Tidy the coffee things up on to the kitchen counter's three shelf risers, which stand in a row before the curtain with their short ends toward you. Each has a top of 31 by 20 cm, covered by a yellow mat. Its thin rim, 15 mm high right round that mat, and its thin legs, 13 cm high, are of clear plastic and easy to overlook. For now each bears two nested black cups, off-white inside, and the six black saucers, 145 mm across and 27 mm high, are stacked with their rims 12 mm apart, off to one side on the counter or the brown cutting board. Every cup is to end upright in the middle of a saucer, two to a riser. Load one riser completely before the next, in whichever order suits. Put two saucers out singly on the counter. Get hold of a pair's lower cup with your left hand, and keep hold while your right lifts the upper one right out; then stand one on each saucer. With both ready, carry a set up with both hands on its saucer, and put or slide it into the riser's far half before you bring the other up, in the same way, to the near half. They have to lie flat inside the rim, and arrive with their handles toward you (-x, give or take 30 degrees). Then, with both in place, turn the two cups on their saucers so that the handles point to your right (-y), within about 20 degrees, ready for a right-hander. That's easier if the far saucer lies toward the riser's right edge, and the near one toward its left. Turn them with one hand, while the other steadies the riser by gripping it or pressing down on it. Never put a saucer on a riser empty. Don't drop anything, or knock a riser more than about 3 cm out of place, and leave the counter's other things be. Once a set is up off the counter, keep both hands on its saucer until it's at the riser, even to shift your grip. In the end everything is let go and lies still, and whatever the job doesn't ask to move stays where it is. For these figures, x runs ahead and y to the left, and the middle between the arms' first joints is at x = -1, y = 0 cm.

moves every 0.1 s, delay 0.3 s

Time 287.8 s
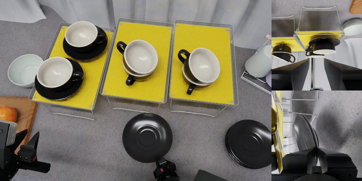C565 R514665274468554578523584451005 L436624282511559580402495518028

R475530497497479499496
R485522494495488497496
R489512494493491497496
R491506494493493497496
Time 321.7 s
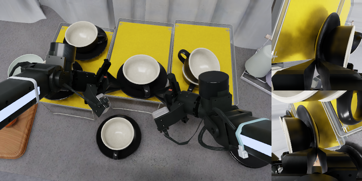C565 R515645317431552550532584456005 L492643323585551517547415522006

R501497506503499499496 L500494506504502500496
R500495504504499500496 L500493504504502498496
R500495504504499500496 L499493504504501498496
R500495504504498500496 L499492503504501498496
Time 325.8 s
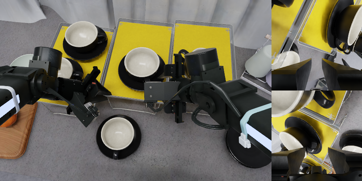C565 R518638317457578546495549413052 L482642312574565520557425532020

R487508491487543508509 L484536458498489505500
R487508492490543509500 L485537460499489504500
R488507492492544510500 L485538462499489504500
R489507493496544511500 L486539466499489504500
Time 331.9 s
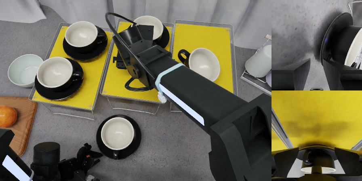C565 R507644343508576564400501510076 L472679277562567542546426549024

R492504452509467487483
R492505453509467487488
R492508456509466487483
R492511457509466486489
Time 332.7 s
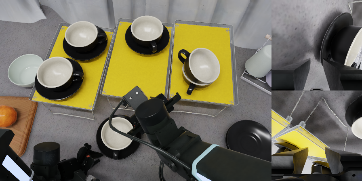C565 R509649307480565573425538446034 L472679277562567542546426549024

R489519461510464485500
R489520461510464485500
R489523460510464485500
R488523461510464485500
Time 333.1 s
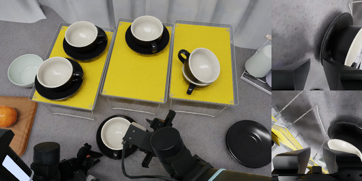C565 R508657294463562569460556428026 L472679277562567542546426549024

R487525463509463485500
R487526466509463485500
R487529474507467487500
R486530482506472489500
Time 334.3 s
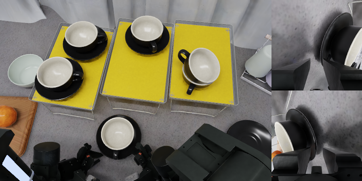C565 R500681278441567544543573446026 L472679278562567542546426549024

R499502492497498500500
R500501495
R500500497
hold
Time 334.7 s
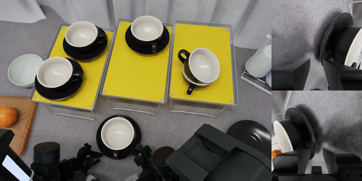C565 R500681277440568542543572446026 L472679278562567542546426549024

hold
hold
R497502503 L503502503
R495504506 L506504507
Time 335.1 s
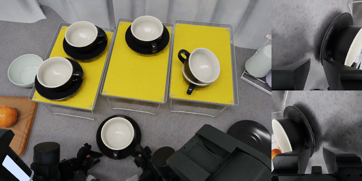C565 R500681276440568541544571445026 L472679277562567542546426549024

R493506509 L508507509
R492508509 L508508510
R493508509 L507507509
R495507508 L507506508
R498505504500500500474 L504504504500499500476
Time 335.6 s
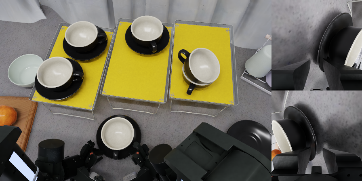C565 R497682279439568541543572445026 L475680280562566542547426548024

R500503501500500500474 L501503502500499500476
R500501501500500500487 L499502500499499500488
R501503499499500499493 L498504498498499501493
R501504498499500499493 L499504498498499501493
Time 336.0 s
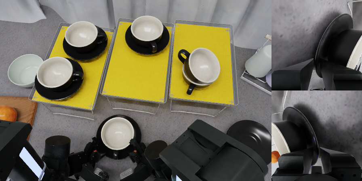C565 R495684281439568541543572445011 L477682283562566543546425548011

R501503498499500499493 L499504498498499501493
R501503499 L498503498
R501502499 L498503498
R501502499 L499503498
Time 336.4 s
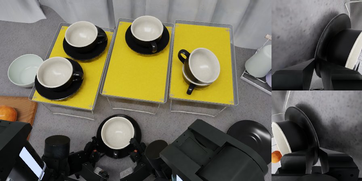C565 R495684282439567542543573446008 L477681283563565543546425547009

R500502499 L499503498
R501496499503500503493 L498497498502499498493
R501491498506500506493 L498492497506499495493
R501484498511500509493 L499485498511500491493
R501479501514501511494 L499479502515501489493
R502461504514501509494 L500461504515500491494
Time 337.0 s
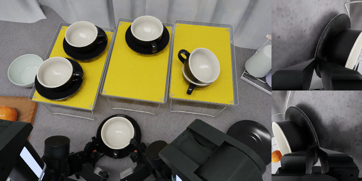C565 R495683281437565542542574447008 L477681283563564544544424547008

R502446506513501507500 L501445506514500493495
R504435509511500504500 L502434508511498496495
R505434509507499502500 L503433507508497498496
R507436512504498501496 L506435509505496499496
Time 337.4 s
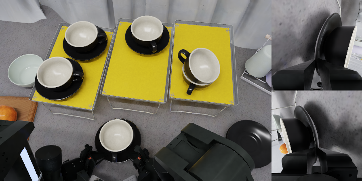C565 R495676278430555546534582454005 L477674279569553548535416541006

R509440515503497500496 L507439512504495499496
R511448530504496500496 L509447525504495499496
R513455542504495500496 L511453537504494500496
R515471553504495500496 L512467549505494500496
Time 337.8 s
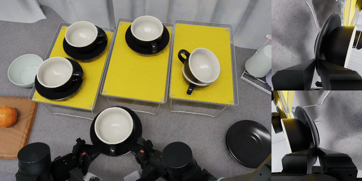C565 R497653280428551546534585459005 L478651280568549554532413538006

R516481559506495500496 L512478556506494500496
R515494561506496500496 L512491559507496499496
R514500562507497500496 L511496560508496499496
R512503555508498500496 L509499554508497500496
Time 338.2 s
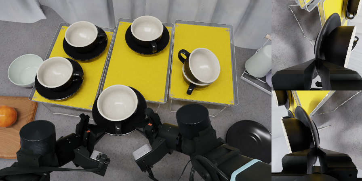C565 R501642294424552539537584459005 L483640293564551558529414543006

R510503549508499501496 L507499548508498500496
R507501537505500498496 L504498536505499501496
R506501526502500496496 L503498525502500502496
R504499515503500496496 L501496514
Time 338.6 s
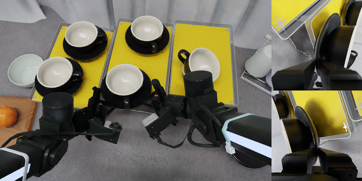C565 R506646313423552536538584461005 L487644311561551561527414544006

R503494511506500498496 L500490511505500501496
R502493508506500499496 L500491508506501501496
R502493508506500499496 L499491508506500501496
R502493508506500499496 L499490508506500501496
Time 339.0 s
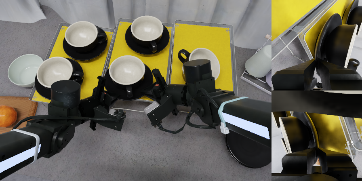C565 R507648319424555534540582459005 L488646317560553560527416547006

R502493508506500499496 L499490508506500501496
R502494508506500499496 L499491507505500501496
R502494507505501500496 L499492506505500500496
R502496506504501500496 L499493505504500500496
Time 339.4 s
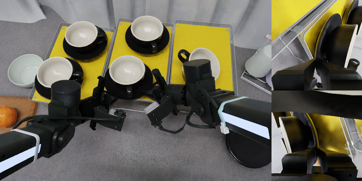C565 R507648319424555534541582459005 L488646317560553560528416547006

R502497504 L500495503
R502499502 L500497502
R502499502 L500497501
R502500501 L500498501
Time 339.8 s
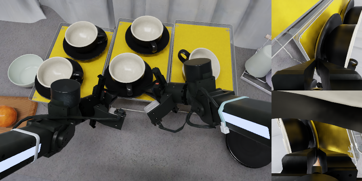C565 R507647320424553536541583462005 L488645319559552562529415544006

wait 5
R502503505498500497496 L500502504497500501496
R502506509496500495496 L501504508495500503496
R503510509495500494496 L501509508494500504496
R503516505493501493496 L501514504492500505496
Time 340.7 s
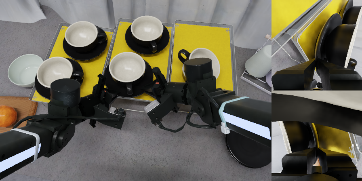C565 R507646321424553537541584463005 L488644319560551562529414543006

R503517501494501492514 L500516501492500505514
R502516500495501492505 L500515499494500505505
R500513496493501494505 L500512497494500504505
R493510490491498498500 L504511493492502503500
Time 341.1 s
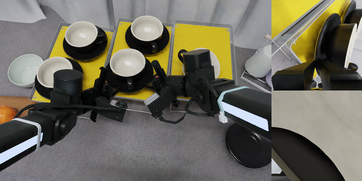C565 R508647325426558534545580460007 L488645323558556559531418548007

R493508489491498499500 L505507493492502501500
R493507488492499499500 L506507492493502501500
R498502484493499500500 L504504488495502500500
R502497479493498501500 L503501484496503499500
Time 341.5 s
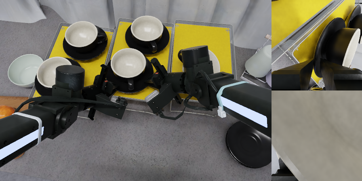C565 R510649327432565536550576458012 L487646325553562558535422552013

R505487478491502502500 L501497481496503499500
R506481478489505503500 L500496480496503499500
R502479488484517504505 L499494479497499499500
R498481497479527504505 L498493478498495499500
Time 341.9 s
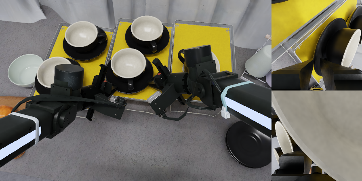C565 R513647325435567536552574457012 L486645323552563557536423553013

R493485507477534506505 L497493484502488499500
R489488511478536508500 L497494490505482499500
R488492515480537510500 L497498495507478499494
R486495517482538512500 L496498499508476499494
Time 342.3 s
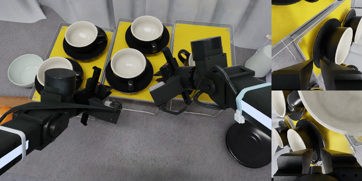C565 R517637327444570543538569438017 L482639319549562562533421552013

R483499519484538514500 L495501502509475499491
R481500521486537515500 L494503503509475499500
R479501522489536517505 L495508504509475499500
R479501523491536518505 L495513504509476499500
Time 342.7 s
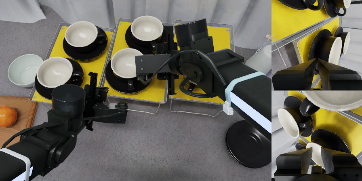C565 R515630336460573556498560420018 L480636319528552580519415549002

R478502523493535520500 L496518503508479499500
R478503523494535521500 L498520503507483499500
R478504523496534523500 L500522502503489499500
R478505523498534524500 L502523502501494499500
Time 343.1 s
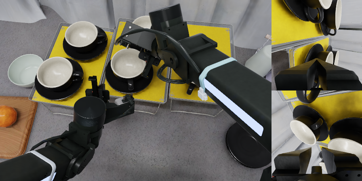C565 R510626348476570567452552429023 L476637322500539592506408539000

R478509523500533525500 L504523500
R479512522501532525500 L505522498
R482519517502527523500 L506520497
R484524513502523521500 L505520496
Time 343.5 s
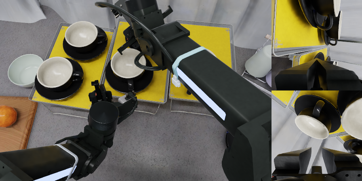C565 R504624360490564577416536460023 L475642324486533593500406534000

R486529509500514515500 L505520495498502500500
R488532505499507509500 L505520495498502500500
R489525500498502505500 L504517495497502500500
R489516497498500504500 L504513494497502500500
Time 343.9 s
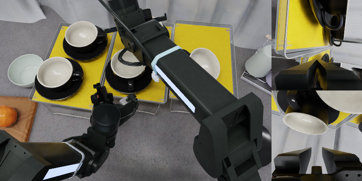C565 R501627369503557582401516492023 L475647325486533594499406533000

R489509495498499503500 L505513494496502501500
R489509495498499503500 L505513494496502501500
R489510495497498502500 L504514493496502501500
R489509495497498502500 L504514493496503501500
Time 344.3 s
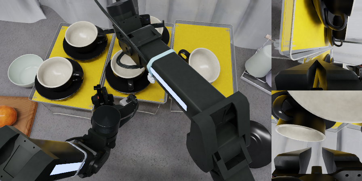C565 R501632371504557582401511497023 L475648325486531594499405531000

R490510494497498502500 L503513494495502501500
R493509495 L503512494495502501500
R496505498 L503512494495502501500
L503512495496503501500
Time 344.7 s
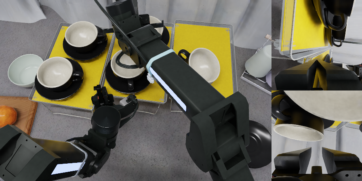C565 R499632371503557582401510497023 L475648325486530594498405530000

L503511494496503501500
L503511495495503501500
L503511495495502501500
L503511495495502501500
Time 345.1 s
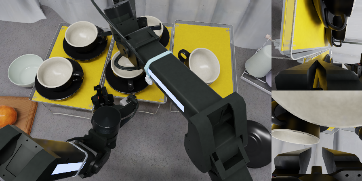C565 R498634370502558581400509496023 L475648325486530594498405530000

L503511495496502501500
L503511495496503501500
L503511495496503501500
R500506503 L503511495496503501500
